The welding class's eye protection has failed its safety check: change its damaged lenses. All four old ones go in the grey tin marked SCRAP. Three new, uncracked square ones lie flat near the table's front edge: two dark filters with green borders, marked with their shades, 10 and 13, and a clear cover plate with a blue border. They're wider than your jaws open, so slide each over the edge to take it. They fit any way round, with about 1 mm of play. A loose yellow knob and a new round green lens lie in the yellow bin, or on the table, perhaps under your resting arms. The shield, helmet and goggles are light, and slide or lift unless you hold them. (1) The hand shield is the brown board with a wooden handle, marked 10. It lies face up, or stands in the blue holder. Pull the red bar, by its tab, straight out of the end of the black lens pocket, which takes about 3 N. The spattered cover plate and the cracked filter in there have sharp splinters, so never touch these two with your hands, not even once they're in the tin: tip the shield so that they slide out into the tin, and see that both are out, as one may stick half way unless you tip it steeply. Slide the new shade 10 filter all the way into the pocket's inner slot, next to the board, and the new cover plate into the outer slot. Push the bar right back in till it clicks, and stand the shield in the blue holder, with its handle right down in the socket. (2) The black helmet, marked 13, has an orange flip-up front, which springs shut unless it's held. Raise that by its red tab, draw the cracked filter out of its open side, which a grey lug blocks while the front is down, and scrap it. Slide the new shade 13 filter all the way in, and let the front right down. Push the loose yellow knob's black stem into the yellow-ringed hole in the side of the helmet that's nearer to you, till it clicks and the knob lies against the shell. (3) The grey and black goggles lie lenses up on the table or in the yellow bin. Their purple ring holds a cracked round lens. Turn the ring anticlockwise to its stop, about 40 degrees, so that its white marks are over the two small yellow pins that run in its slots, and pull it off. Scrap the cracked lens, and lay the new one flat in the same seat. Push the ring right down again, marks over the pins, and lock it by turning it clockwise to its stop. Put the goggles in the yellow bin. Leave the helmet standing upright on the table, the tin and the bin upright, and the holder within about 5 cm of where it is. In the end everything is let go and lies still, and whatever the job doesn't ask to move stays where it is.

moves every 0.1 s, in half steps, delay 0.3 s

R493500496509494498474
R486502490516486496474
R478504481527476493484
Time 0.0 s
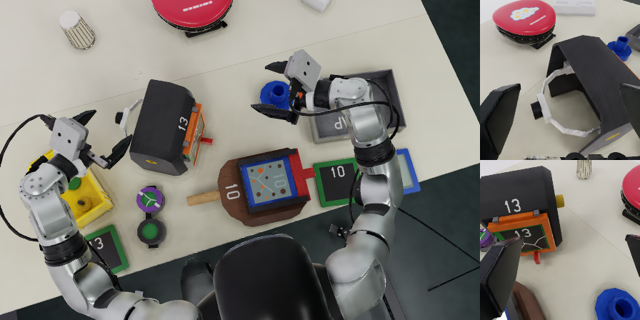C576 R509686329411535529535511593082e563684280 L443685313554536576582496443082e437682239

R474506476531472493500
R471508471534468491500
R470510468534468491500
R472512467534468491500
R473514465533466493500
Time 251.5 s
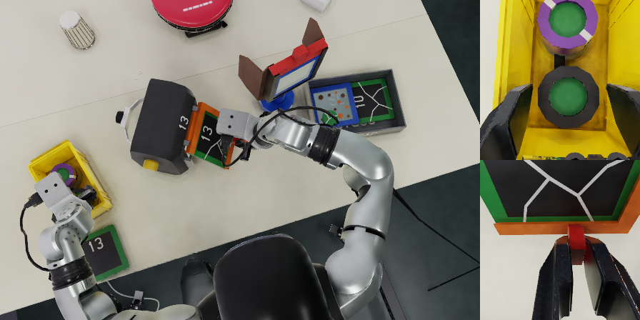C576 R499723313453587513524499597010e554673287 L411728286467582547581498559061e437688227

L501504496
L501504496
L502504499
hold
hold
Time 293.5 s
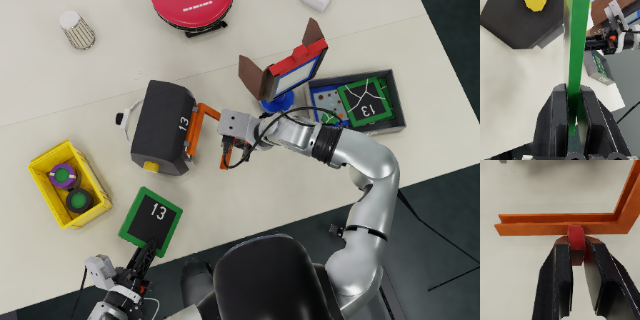C576 R498723313449585513523499597010e555670287 L460706262540522589564424491007e456679182

L565530536519492512494
L547518524514498510494
L539514522512500510494
L535512523512498508494
L537510523513496506494
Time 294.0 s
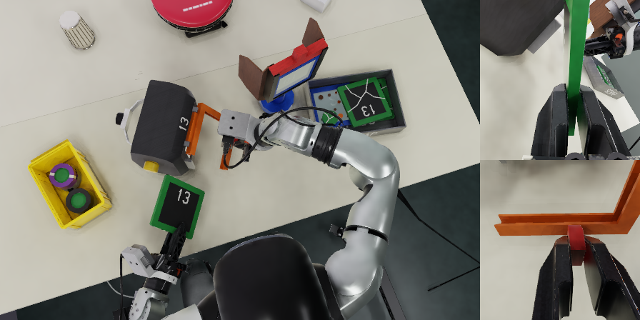C576 R498723313449585513523499597010e555670287 L472713270531513594569429487007e468692184

L534508520511498505494
L530504517509502505494
L525500516509502505494
L520494516508502502494
L517492520508502502494
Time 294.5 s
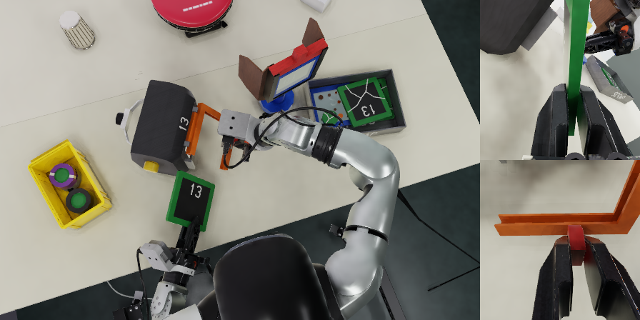C576 R498723313449585513523499597010e555670287 L478717273527509596572432487007e475696187

L515492521506502502494
L515492521506502502494
L512492516
L512492510
L510492507
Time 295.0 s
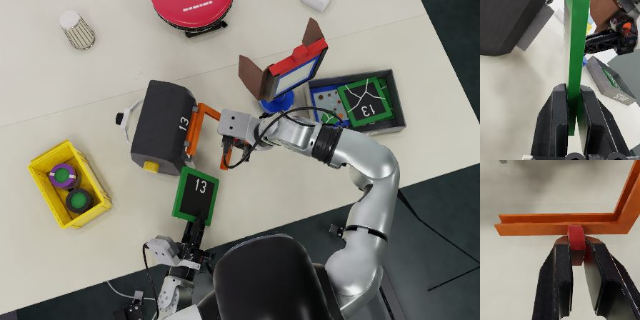C576 R498723313449585513523499597010e555670287 L480718276525507596573433486007e477699189

L511490505
L511490505
L511490505
L508492507
L505492504
L503496503
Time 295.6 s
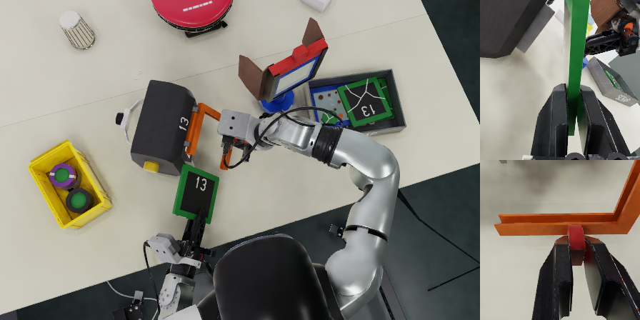C576 R498723313449585513523499597010e555670287 L480718277525507596574434486007e477699190

L502496501
hold
hold
hold
hold
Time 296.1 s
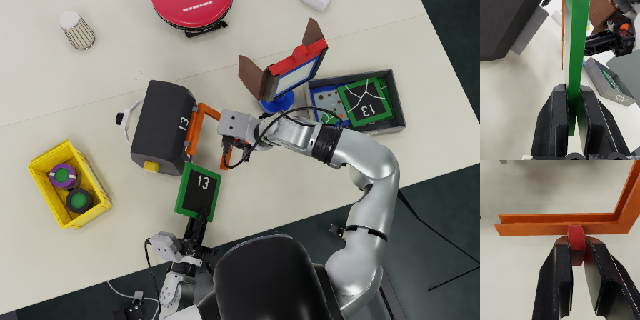C576 R498723313449585513523499597010e555670287 L481717278526506596574434484007e477700190

L501502502
L502504507
L503506509501502498494
L505508510
L505508510
L503506509
L502506509
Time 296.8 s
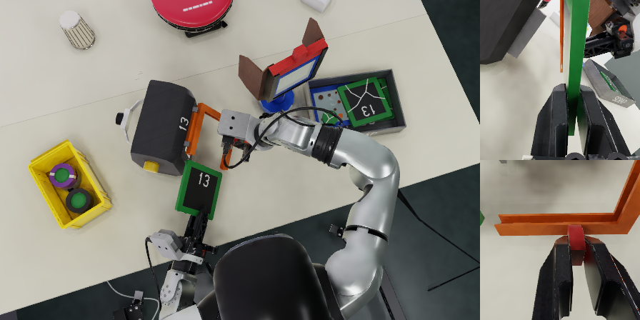C576 R498723313449585513523499597010e555670287 L482717279527505596573434483007e477701191

L502506507
L502504507
L502504509
L502504509
L502504509
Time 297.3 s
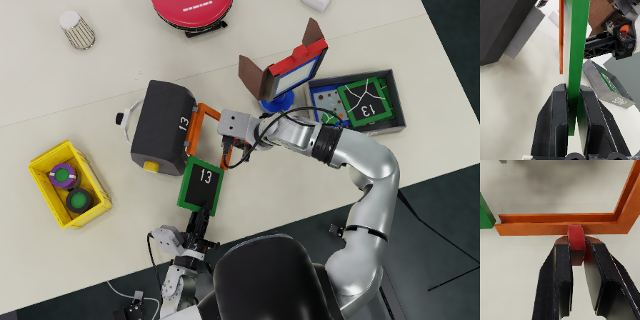C576 R498723313449585513523499597010e555670287 L483718281527504596573434482007e477702193

L502504507
L502504509
L501504504
L501504502
hold
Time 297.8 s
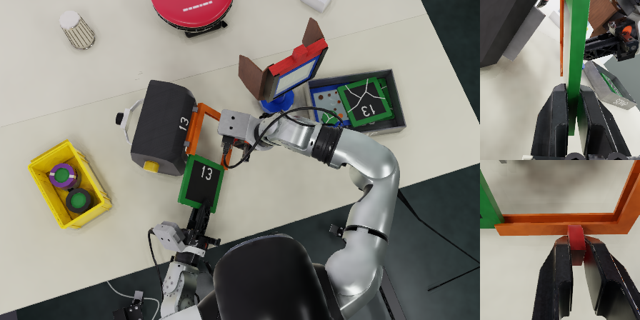C576 R498723313449585513523499597010e555670287 L483718283527505596573434482007e477703194

hold
L501502511
L505502520
L506502531
L508504536
L510504538
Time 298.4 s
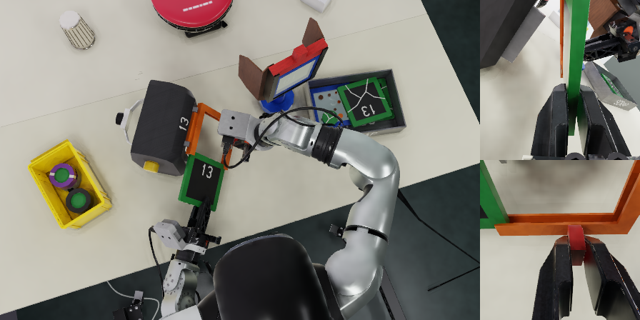C576 R498723313449585513523499597010e555670287 L483718284527505596573434482007e477704196

L509504540
L509502540
L509504540
L509504540
L509504540
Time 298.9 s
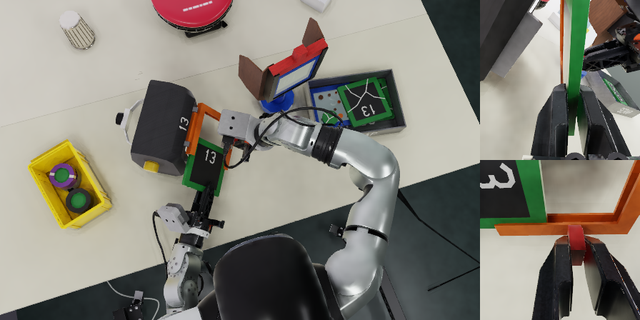C576 R498723313449585513523499597010e555670287 L485718292527505596573434482007e476708203

L505502524
L506502523
L505502524
L507502527
L503502518
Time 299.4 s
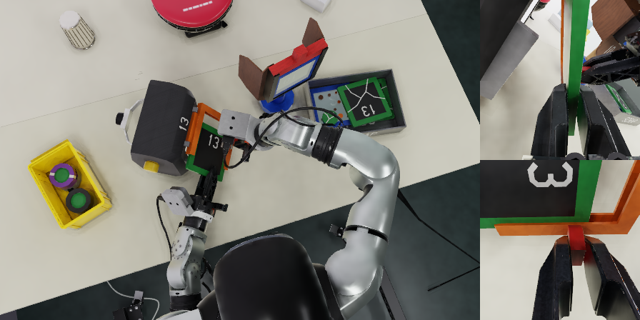C576 R498723313449585513523499597010e555670287 L486718300527505596573434483007e477710211

L504502514
L504502516
L503502520
L503502520
L503502518
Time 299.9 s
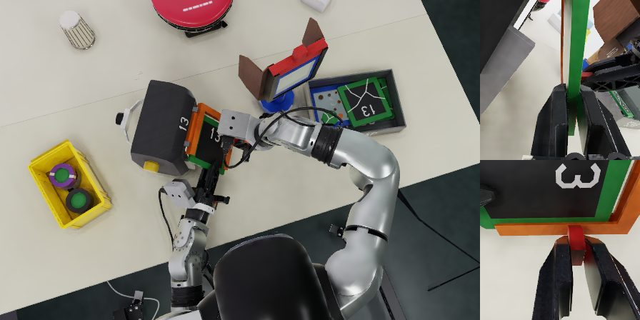C576 R498723313449585513523499597010e555670287 L487718304527505596573434483007e477711214

L503502511
L502502507
L501502504
L501502502
hold
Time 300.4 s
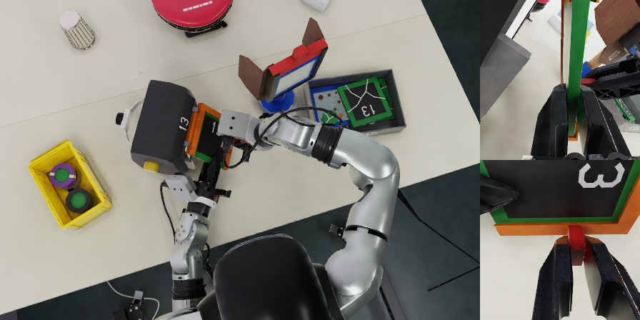C576 R498723313449585513523499597010e555670287 L488718307528505596573434482007e477711217

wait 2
L501500502500500500518
L500500500500500500518
L500500500500500500514
hold
L499498498
L500498494
L495498476
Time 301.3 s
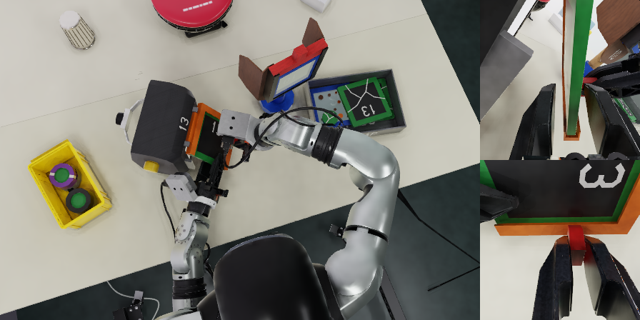C576 R498723313449585513523499597010e555670287 L488719307527505596573434483023e477711217

L492500458
L487496446
L486492442
R499500502 L471482443
R499502502 L455476447
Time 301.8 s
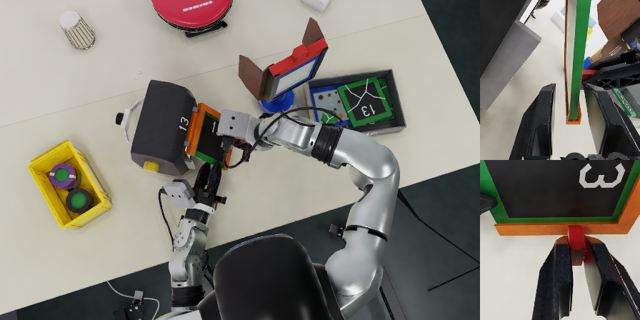C576 R498723313449585513523499597010e555670287 L487719302527506596573434484023e477710213

R495506503500500506491 L439468451
R491508502502500513491 L434468454
R489508501503498511491 L448474466
R484512504505500520491 L446476465
R480518505507498527491 L440474462
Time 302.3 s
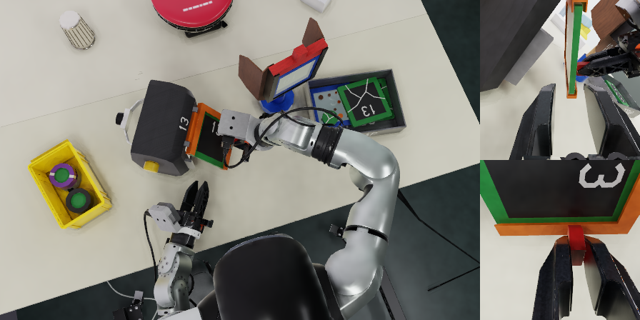C576 R498724313447584513523500597010e555671287 L479716290528506596573434482023e473707202

R480514505507500527491 L446478465
R477514506506498529491 L468486480
R471516508507498533491 L486494492
R464516510509498540491 L491500495
R462516510510500543491 L493502496
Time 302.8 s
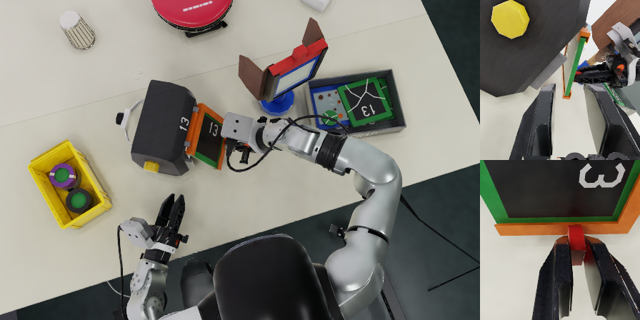C576 R494727314434574516523500597010e558677285 L469711283528505596573434482023e467703196

R462512510511500541491 L493502494
R464508510509500540491 L495502496
R472506510509498532491 L497500497
R476504510509498528491
R483502508506500521491
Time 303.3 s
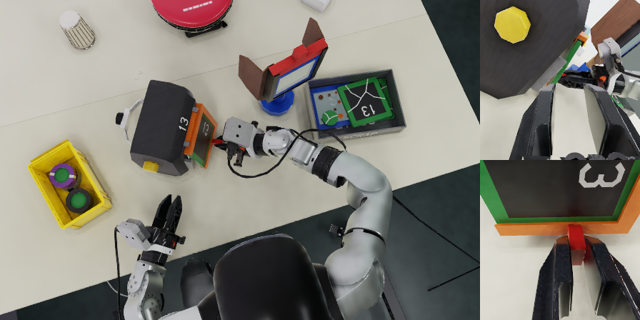C576 R486732315416551520524501597010e556687281 L468710283528504596572433482023e467702196

R486500504505500518491
R494498505503500509491
R499498504
R502498501501500502521
R499496502501500502521
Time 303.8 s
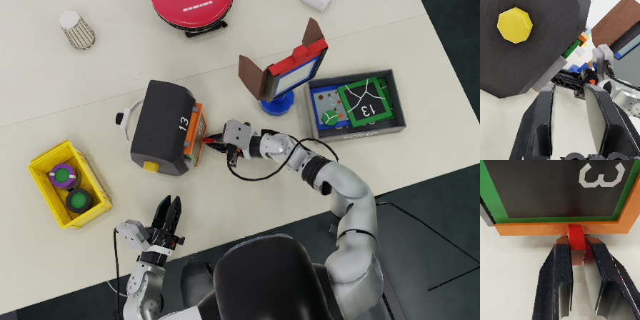C576 R481733316409535521523501597010e551693278 L468710283528504596572433482023e467702195

R500496500501500502517
hold
hold
hold
hold
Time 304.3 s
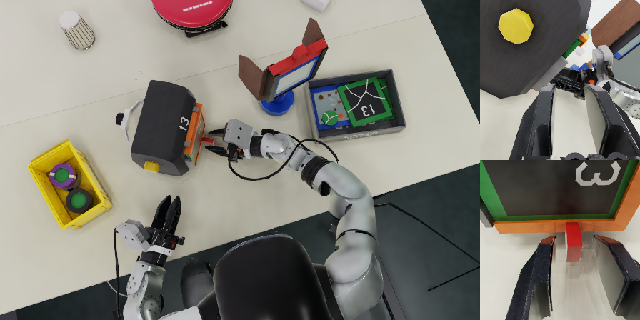C576 R482733317408533522524501597029e550694278 L468710283528504596572433482023e467702195

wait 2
R509496498
R518490497
R534482491
R541476487
R551466475
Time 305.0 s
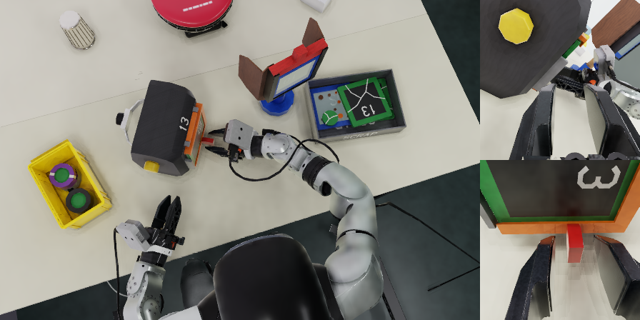C576 R483732317408533522523500597030e552693278 L468710283528504596572433482023e467702195

R551460467
R554458459
R543458461
R535464466
R518474480
